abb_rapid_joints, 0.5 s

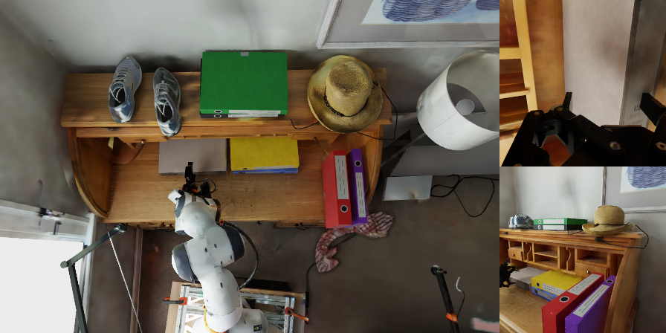R joints 14 37 14 -123 -153 130 69, 616 272 239, 90 11 -42, -41 -6 -91, 88. Camera 261 -41 1794, 24 3 -97, 10 -99 0
MoveAbsJ [13.9,37.3,14.4,-122.9,-152.6,129.6,69.4], vmax, fine, tool0;
g_MoveTo 88.4;

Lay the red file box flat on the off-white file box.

MoveAbsJ [10.5,16.7,12.1,-135.1,-113.3,139.8,52.0], vmax, fine, tool0;
g_MoveTo 72.4;
